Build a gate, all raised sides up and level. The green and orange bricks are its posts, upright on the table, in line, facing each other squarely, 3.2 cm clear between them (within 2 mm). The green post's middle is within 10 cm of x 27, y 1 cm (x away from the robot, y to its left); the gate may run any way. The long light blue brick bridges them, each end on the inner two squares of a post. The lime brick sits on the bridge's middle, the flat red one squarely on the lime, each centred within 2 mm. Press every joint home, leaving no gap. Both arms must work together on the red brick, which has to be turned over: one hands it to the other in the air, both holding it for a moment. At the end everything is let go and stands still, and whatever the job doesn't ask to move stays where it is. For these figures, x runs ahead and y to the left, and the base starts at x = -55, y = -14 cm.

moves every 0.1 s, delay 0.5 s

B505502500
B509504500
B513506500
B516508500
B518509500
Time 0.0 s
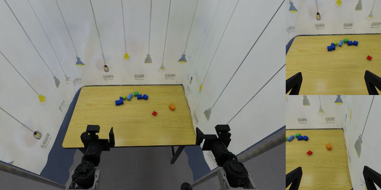C550 R576656328497535594600502502089e571648169 L454656327500534594600501500089e459647168 E500551

B518509500
B518509500
B518509500
B518508500
B518508500
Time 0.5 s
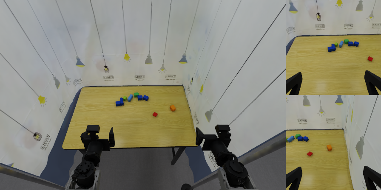C550 R575656329497535594600502502089e571648170 L453656328500534594600501500089e458647169 E500551

B518508500
B518509500
B518509500
B518509500
B518509500
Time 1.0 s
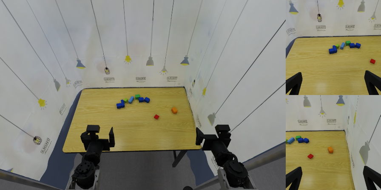C550 R574653327498535594600502502089e569645168 L452652327500534594600501499089e456644167 E500551

B518508500
B518508500
B518508500
B518509500
B518509500
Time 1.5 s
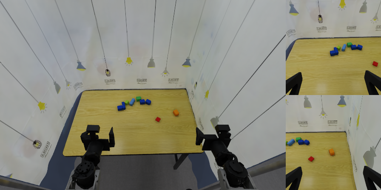C550 R575653329498535594600502501089e569645170 L453653329501534594600501498089e456645170 E500551

B518509500
B518509500
B518509500
B518508500
B518508500
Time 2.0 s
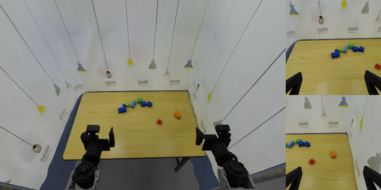C550 R577652331498535594600502501089e572644172 L455652331501534594600501499089e459643171 E500551

B518508500
B518509500
B518509500
B518509500
B518509500
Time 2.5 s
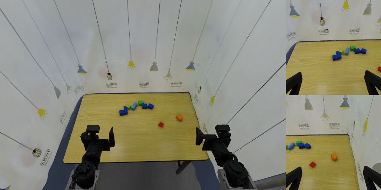C550 R574654327497535594600502502089e570646168 L452654326500534594600501500089e458645167 E500551

B518508500
B518508500
B518508500
B518509500
B518509500
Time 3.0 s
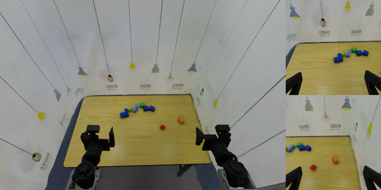C550 R576653328498535594600502502089e571646169 L454653327500534594600501499089e458645168 E500551

B518509500
B518509500
B518509500
B518509500
B518508500
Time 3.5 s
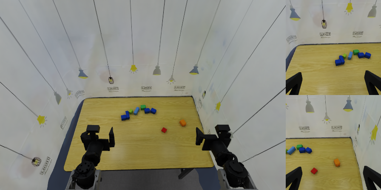C550 R575652328498535594600502501089e570644169 L453652328501534594600501499089e457643169 E500551

B518508500
B518508500
B517509500
B517509500
B518509500
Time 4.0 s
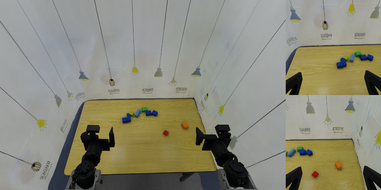C550 R573654328498535594600502502089e569646168 L451654327500534594600501499089e456646167 E500551

B518509500
B518508500
B518508501
B518508501
B518509500
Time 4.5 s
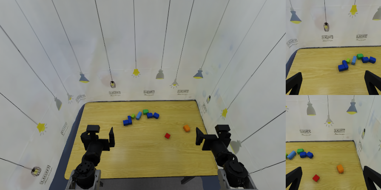C550 R575650331497535594600502502089e571642172 L453650330500534594600501500089e458642170 E500551

B518509500
B518509500
B518509500
B518508500
B518508500
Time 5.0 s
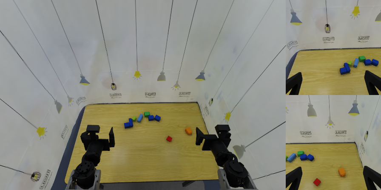C549 R574655326498535594600502501089e568647167 L452655327501534594600501499089e455647167 E500551

B518508500
B518509500
B518509500
B518509500
B518509500
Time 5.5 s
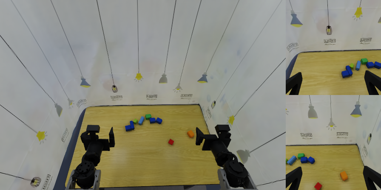C550 R572654333497535594600502502089e568646174 L450654332500534594600501500089e455646172 E500551

B518509500
B518509500
B518508500
B518508500
B518508500
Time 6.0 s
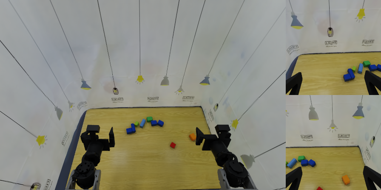C550 R577653324498535594600502501089e572645165 L455653324500534594600501499089e460644164 E500551

B518509500
B518509500
B518509500
B518509500
B518508500
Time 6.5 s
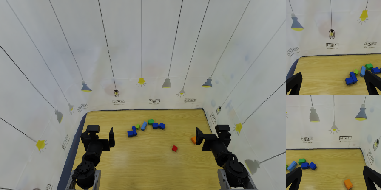C550 R576653328498535594600502501089e571645169 L454653328500534594600501499089e458645168 E500551

B518508500
B518508500
B518509500
B518509500
B518509500
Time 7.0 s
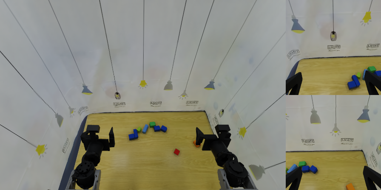C550 R578651324498535594600502501089e573643164 L456651324501534594600501499089e460643164 E500551

B518509500
B518508500
B517508500
B517508500
B517509500
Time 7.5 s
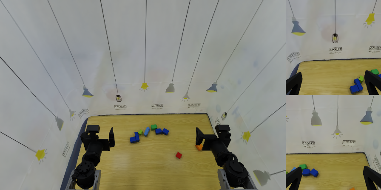C550 R576655331498535594600502501089e570647171 L454655330501534594600501499089e458647171 E500551

B518509500
B518509500
B518509500
B518509500
B518508501
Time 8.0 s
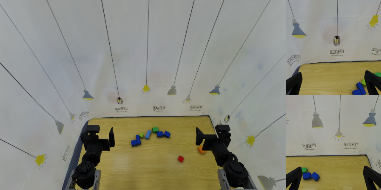C550 R575653328499535594600502500089e568645169 L453653329502534594600501498089e455645170 E500551

B518508501
B518508500
B518509500
B518509500
B514507500
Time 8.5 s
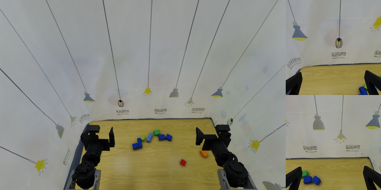C550 R576651330498535594600502501089e571643171 L454651330501534594600501499089e458643171 E500551

B509504500
B505502500
hold
hold
R500507500e500507500 L500507500e500507500
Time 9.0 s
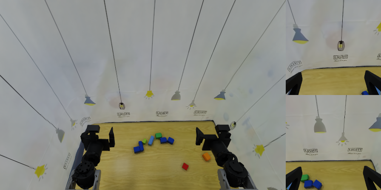C550 R574653330495535594600502504089e573646170 L452653326498534594600501502089e460645166 E500551

R500514500e500514500 L500514500e500514500
R500520500e500520500 L500520500e500520500
R500522500e500522500 L500523500e500522500
R500523500e500523500 L500523500e500523500
R500523500e500523500 L500523500e500523500
R500523500e500523500 L500523500e500523500
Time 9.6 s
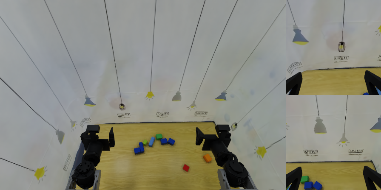C549 R573653329497534594600502503089e569646170 L451653328500533594600501500089e457646168 E500551

R500523500e500522500 L500523500e500522500
R500523500e500522500 L500522500e500522500
R500517500e500517500 L500516500e500517500
R500511500e500511500 L500510500e500511500
R500506500e500507500 L500506500e500507500
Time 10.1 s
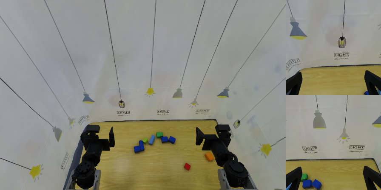C550 R576651325499534594600502500089e569643166 L455651327502534594600501497089e456643167 E500551

R500504500e500507500 L500504500e500506500
R500504500e500507500 L500504500e500507500
R500505500e500507500 L500505500e500507500
R500504500e500506500 L500504500e500506500
R500504500e500506500 L500504500e500506500
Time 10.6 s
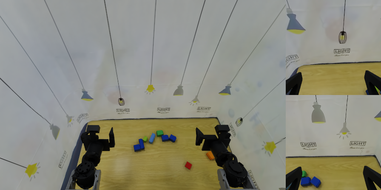C550 R574655330499535594600502500089e566646171 L452655332502534594600501498089e454646172 E500551

R500504500e500507500 L500504500e500507500
R500505500e500507500 L500505500e500507500
R500504500e500506500 L500504500e500506500
R500504500e500506500 L500504500e500506500
R500505500e500507500 L500504500e500507500
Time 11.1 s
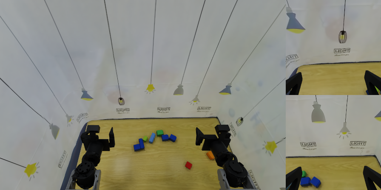C550 R574655330499535594600502500089e566646171 L452655332502534594600501498089e454646172 E500551

R500506500e500507500 L500505500e500507500
R500504500e500506500 L500504500e500505500
R500503500e500505500 L501503500e500505500
R500503500e501505500 Le500505500
R500503500e501505500 Le500505500
